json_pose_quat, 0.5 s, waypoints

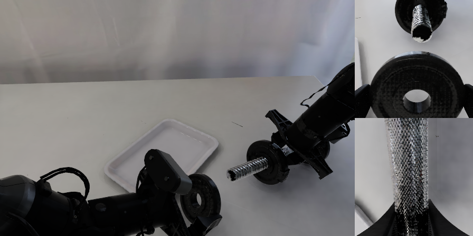R 358 -254 56, 18 29 -94, -85 -44 -29, 25. L 245 -64 80, 47 -75 -46, -85 -53 0, 95. Camera -10 -43 462, 79 2 -61, 0 -100 -4
{"right": {"position": [0.358, -0.254, 0.056], "rotation": [0.171, -0.849, 0.501, -0.005], "gripper": 0.025}, "left": {"position": [0.245, -0.064, 0.080], "rotation": [0.250, 0.747, -0.415, 0.455], "gripper": 0.095}}

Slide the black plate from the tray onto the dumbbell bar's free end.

{"right": {"position": [0.358, -0.254, 0.057], "rotation": [0.172, -0.849, 0.500, -0.004], "gripper": 0.000}, "left": {"position": [0.250, -0.075, 0.101], "rotation": [0.280, 0.713, -0.395, 0.507], "gripper": 0.054}}
